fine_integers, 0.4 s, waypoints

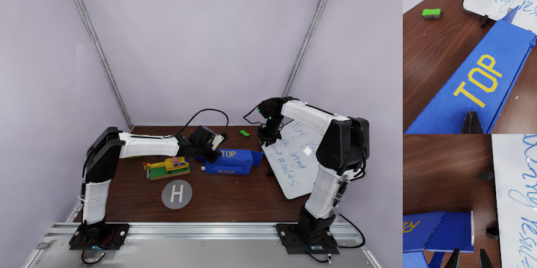R 353 -322 157, 10 -2 -100, -17 -99 0, 22. L 303 -84 137, 40 -66 -64, -86 -51 0, 0. Camera -171 0 651, 78 1 -63, 0 -100 -1
35308,-32247,15696,31170,-2600,1544,2176,30305,-8438,13728,21886,-12450,10301,0

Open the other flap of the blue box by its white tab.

35431,-32149,15909,31232,-2538,1599,2208,30018,-8059,12734,22110,-12608,10062,0
